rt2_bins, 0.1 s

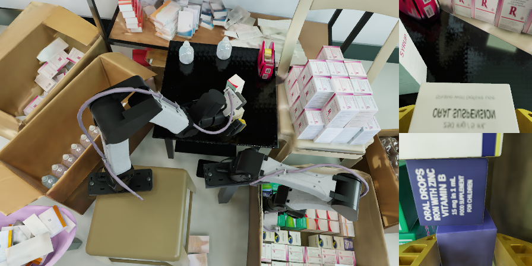R -74 -346 -2, 0 4 -100, 17 98 4, 42. L 200 -198 365, 38 -75 -55, -89 -46 1, 80. Camera -245 -14 1202, 41 -7 -91, -9 -100 3

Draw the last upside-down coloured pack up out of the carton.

0 128 127 132 128 128 128 158 128 128 128 128 128 128 33
